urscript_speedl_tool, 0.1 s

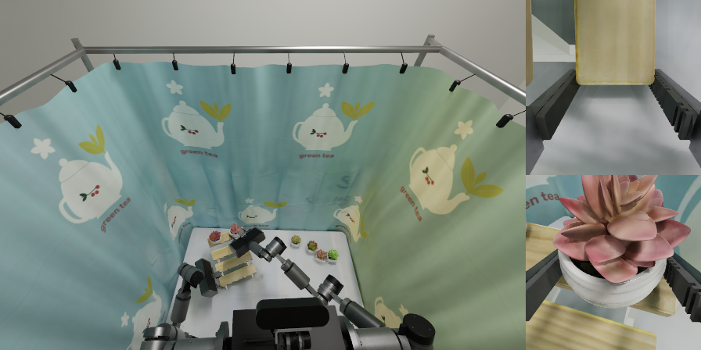R -142 1053 595, -51 54 67, 79 0 61, 61. L -221 1209 395, 34 93 14, 39 -1 -92, 51. Camera 1250, 0 72 70, 100 0 0

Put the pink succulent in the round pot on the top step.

speedl(in_tool([0.000, 0.000, 0.000, 0.00, 0.00, 0.00]), a=5) # right
rq_move(108) # right
speedl(in_tool([0.000, 0.000, 0.000, 0.00, 0.00, 0.00]), a=5) # left
rq_move(143) # left
